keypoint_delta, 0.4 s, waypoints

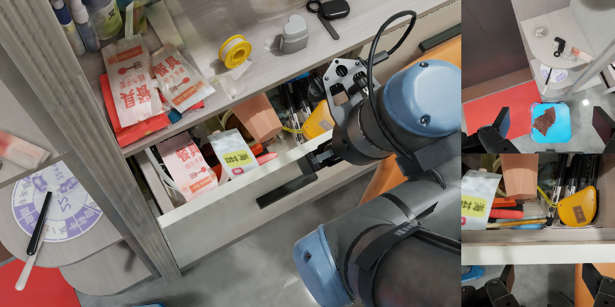R 159 711 311, -12 96 23, 88 -1 48, 74. L -409 247 10, -11 86 49, 98 2 17, 87. Camera 891, 0 92 40, 100 0 0

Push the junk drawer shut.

R485500525496500497504500501 L500500500504500501496500499
